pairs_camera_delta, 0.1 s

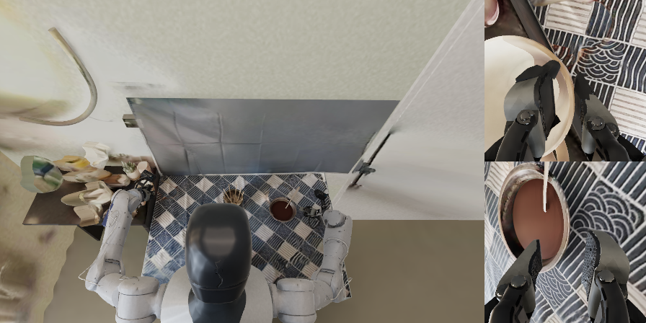R 335 266 1449, -51 -6 86, 77 40 49, 36. L -484 160 1414, 14 -7 99, 89 45 -9, 11. Camera 1424, 3 -56 -82

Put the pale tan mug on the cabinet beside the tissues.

R: position x=+0 y=+0 z=+0 grip=-1 | L: position x=-35 y=+2 z=+0 rotation rx=-0.3 ry=-3.3 rz=-4.5 grip=-11
